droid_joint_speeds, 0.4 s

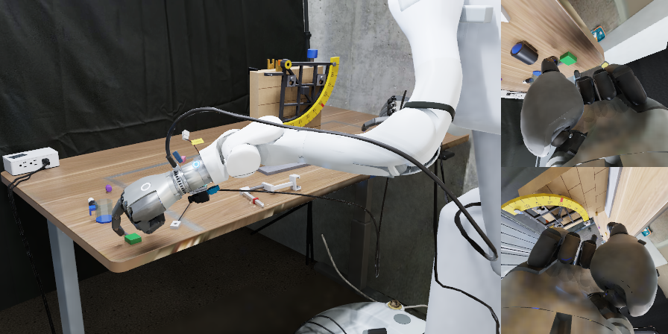R joints -94 -66 -23 -119 -100 -21 -47, 287 -79 119, 86 29 -41, -15 -64 -76, 31, tips -81 -143 223, -79 -183 224, -38 -138 130, -17 -140 127, 0 -149 119. L joints 84 23 -27 -110 33 45 -5, 355 652 32, 34 -4 -94, 8 100 -1, 44, tips -59 144 220, -59 198 221, -22 149 125, -2 151 121, 15 158 110. Camera -520 1135 496, 69 -64 -32, -68 -73 0

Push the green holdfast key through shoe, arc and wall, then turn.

[0.00, 0.00, 0.00, 0.00, 0.00, 0.00, 0.00, 0.68, 0.000, 0.000, 0.000, 0.000, 0.000, 0.000, 0.000, 0.000, 0.000, 0.000, 0.000, 0.000, 0.000, 0.000, 0.000, -0.04, -0.02, 0.03, 0.11, -0.01, -0.08, 0.07, 0.51, 0.000, 0.000, 0.000, 0.000, 0.000, 0.000, 0.000, 0.000, 0.000, 0.000, 0.000, 0.000, 0.000, 0.000, 0.000]
